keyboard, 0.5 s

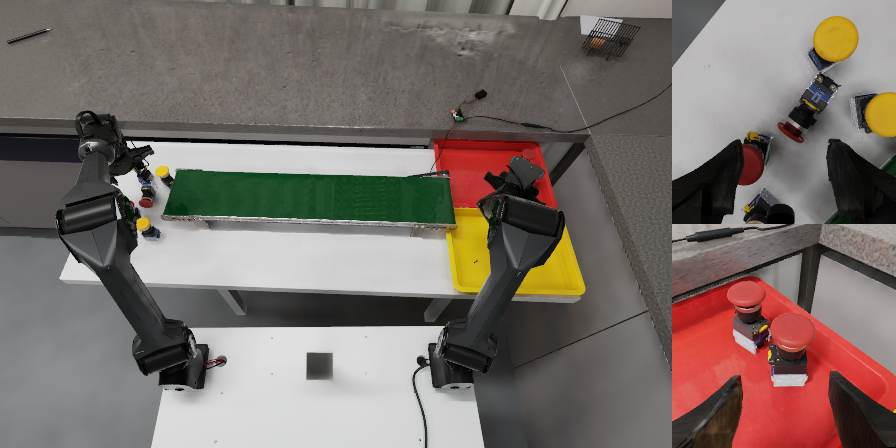R 492 814 593, 63 44 64, 73 -6 -68, 54. L -525 757 576, -27 94 20, 76 8 64, 48. Camera 896, 0 87 50, 100 0 0

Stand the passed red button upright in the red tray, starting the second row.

L> f15 w2 k1 e20 l2
